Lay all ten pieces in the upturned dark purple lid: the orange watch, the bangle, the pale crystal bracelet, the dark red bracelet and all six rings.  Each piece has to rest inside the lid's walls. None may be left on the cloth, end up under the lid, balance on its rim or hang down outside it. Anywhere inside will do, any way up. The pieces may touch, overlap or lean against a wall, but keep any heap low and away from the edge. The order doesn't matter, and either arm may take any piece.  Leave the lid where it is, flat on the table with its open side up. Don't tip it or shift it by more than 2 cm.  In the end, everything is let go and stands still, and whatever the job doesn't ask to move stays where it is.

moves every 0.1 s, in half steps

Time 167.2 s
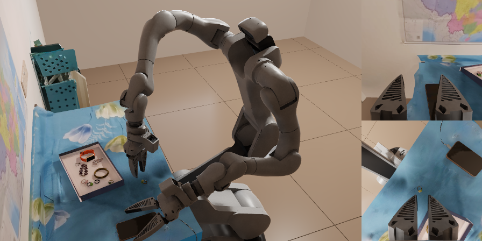C534 R458753521498600498445497416036e476625594 L456742445413538469467500594119e608723503 E500530

R512498496501498498500
R510496495
R510496495501498498500
R511498498
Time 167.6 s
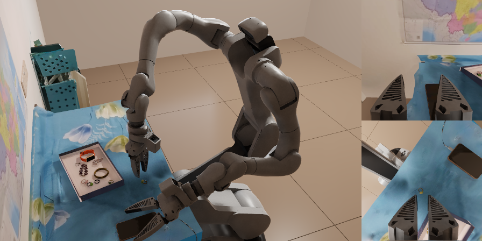C534 R459753521499600499446498416036e476625594 L456742445413538469467500594119e608723503 E500530

R512498496501498498500
R512498496
R512496496503498499500
R513496498
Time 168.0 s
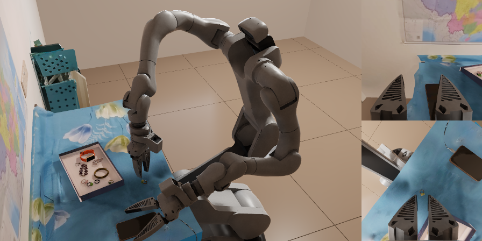C534 R462753521500600500447500415036e476625593 L456742445413538469467500594119e608723503 E500530

R508496496e497508503
R501496496e494508504
hold
hold
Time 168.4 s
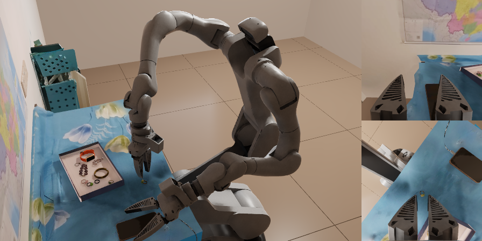C534 R462752520500600500448500415036e476626593 L456742445413538469467500594119e608723503 E500530

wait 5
R499512502
R499520502
R497524501
R497524501
